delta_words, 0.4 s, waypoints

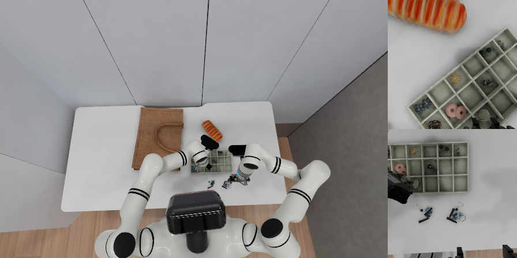R 208 1122 153, 1 99 -11, 100 0 4, 59. L 61 1239 255, 13 99 5, 80 -7 -59, 20. Camera 1303, 0 94 35, 100 0 0

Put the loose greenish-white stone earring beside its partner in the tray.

R right 0 tipaway 0 L right 10 down 12 near 3 tipaway 0 close 20
